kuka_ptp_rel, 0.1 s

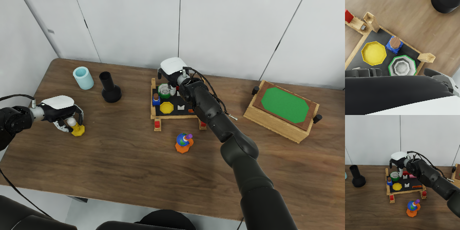R joints -62 -1 41 45 -46 8 23, 589 92 74, -14 34 -93, 74 66 13, 75, tips -61 103 171, -57 199 166, -39 119 98, -57 126 97, -77 128 95. L joints -21 72 -33 12 11 -20 -27, 378 406 40, -38 -37 -85, 84 -52 -15, 25, tips 56 131 170, 52 177 163, 41 124 102, 57 127 101, 77 129 98. Camera 37 -9 846, 48 6 -88, 13 -99 0

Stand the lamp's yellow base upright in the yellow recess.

R: PTP_REL {A1 0.00, A2 -0.03, A3 0.00, A4 -0.14, A5 -0.01, A6 0.04, A7 0.06}
R: GRIP(81.5)
L: GRIP(0.0)
